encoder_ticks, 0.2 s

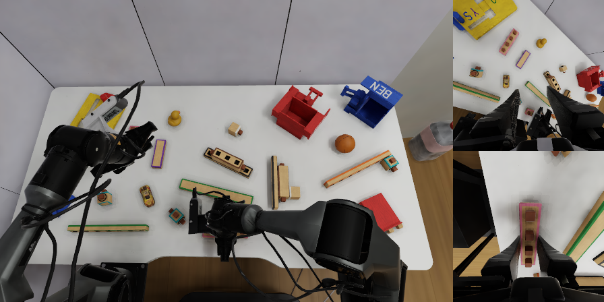R joints 69 120 -71 -2 46 -17, 129 40 20, 0 0 -100, 100 -2 0, 31. L joints -14 72 -61 -1 61 -51, 282 237 240, 35 -10 -93, 55 -78 29, 53. Camera 12 8 854, 40 3 -92, 0 -100 -4
2839,3410,1246,2020,2572,1854,31,1884,2868,1354,2042,2741,1471,53

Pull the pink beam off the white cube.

2842,3428,1237,2018,2570,1858,0,1884,2868,1354,2042,2741,1471,53
